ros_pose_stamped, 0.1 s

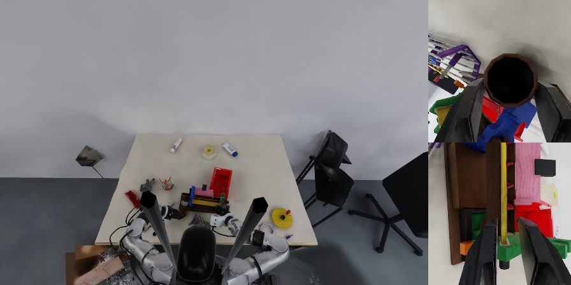R 291 -53 131, 68 54 -50, 64 -11 76, 15. L 281 164 28, 13 -72 -68, 66 57 -48, 43. Camera -49 -47 1061, 65 3 -76, 6 -100 1
right_pose: {position: {x: 0.2913, y: -0.0533, z: 0.1315}, orientation: {x: 0.560, y: 0.659, z: 0.492, w: 0.097}}
right_gripper: {position: 0.0155}
left_pose: {position: {x: 0.2811, y: 0.1638, z: 0.0280}, orientation: {x: 0.304, y: 0.864, z: -0.349, w: 0.198}}
left_gripper: {position: 0.0425}

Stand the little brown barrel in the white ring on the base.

right_pose: {position: {x: 0.2912, y: -0.0536, z: 0.1314}, orientation: {x: 0.559, y: 0.660, z: 0.492, w: 0.096}}
right_gripper: {position: 0.0159}
left_pose: {position: {x: 0.2802, y: 0.1629, z: 0.0319}, orientation: {x: 0.303, y: 0.865, z: -0.351, w: 0.194}}
left_gripper: {position: 0.0000}
